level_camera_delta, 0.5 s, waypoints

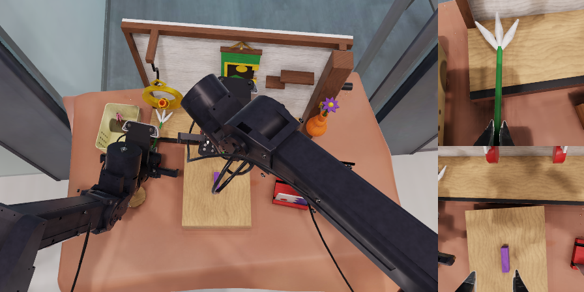R 8 610 246, -8 93 36, 99 12 -7, 28. L -162 784 295, 17 69 71, 97 1 -23, 4. Camera 813, -1 93 37, 100 1 0

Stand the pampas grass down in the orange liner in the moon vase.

R500500500500500500501 L497488484499500501496
